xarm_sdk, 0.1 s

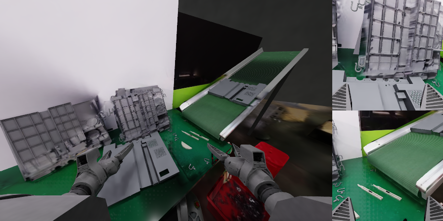R 216 -274 196, 94 -3 -35, -3 -100 2, 119. L 212 260 169, 92 0 -39, 14 -94 32, 119. Base. Camera -119 24 603, 87 -1 -50, 0 -100 2
right.set_servo_cartesian([216.2, -273.9, 195.8, 176.1, -69.5, 2.1])
right.set_gripper_position(840)
left.set_servo_cartesian([212.4, 260.5, 168.6, 140.1, -59.5, 44.3])
left.set_gripper_position(842)
base.move(0.0, 0.0, 0.0)

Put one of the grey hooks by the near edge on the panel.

right.set_servo_cartesian([216.4, -273.9, 195.7, 176.1, -69.4, 2.0])
left.set_servo_cartesian([212.3, 260.5, 168.5, 140.1, -59.5, 44.3])
base.move(9.7, -2.8, 0.2)
